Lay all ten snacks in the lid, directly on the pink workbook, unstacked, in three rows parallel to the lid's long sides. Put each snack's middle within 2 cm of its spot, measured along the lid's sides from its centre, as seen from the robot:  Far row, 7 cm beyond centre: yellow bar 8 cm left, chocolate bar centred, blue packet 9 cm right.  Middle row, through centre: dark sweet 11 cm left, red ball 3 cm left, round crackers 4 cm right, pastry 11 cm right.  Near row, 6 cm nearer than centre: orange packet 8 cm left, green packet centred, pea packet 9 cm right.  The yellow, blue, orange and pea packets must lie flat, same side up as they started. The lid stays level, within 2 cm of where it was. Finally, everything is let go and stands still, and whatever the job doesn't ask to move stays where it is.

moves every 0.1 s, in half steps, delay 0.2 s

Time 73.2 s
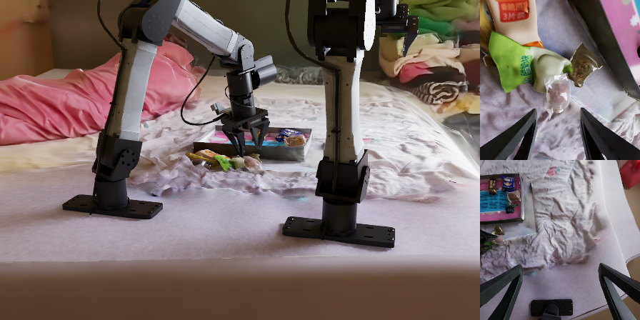C517 R574529538514588546596499472098 L507593570514598510579483558053

L510536502
L508552501
L507564499
L504562495494502504500
L503552493496502505500
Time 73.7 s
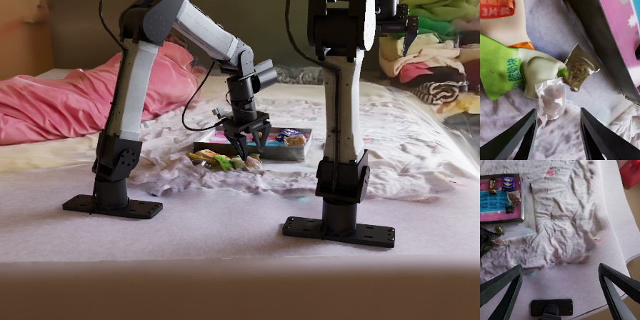C517 R574529538514588546596499472098 L509596571517598513578479558053

L501526492
L499508491
L499504491497502503495
L499504491497502503495
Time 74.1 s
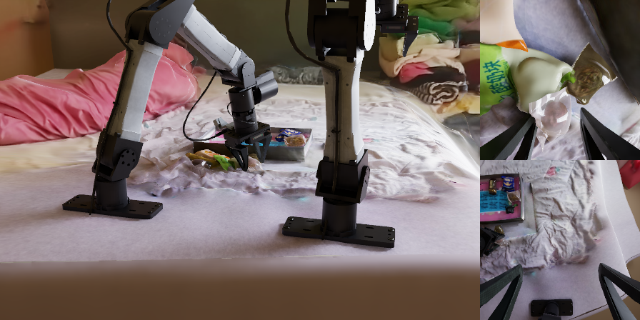C517 R574529538514588546596499472098 L509602571516598512578480559053

L499504491497502503492
L501504492497502503492
L501504492497502503492
L502502494497502501492
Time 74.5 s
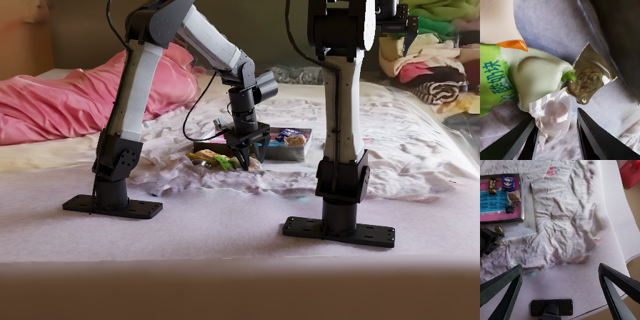C517 R574529538514588546596499472098 L509602571516598512578480559044

L502502496497502501492
L502502496497502501492
L502502494497502501492
L504502495497502501492
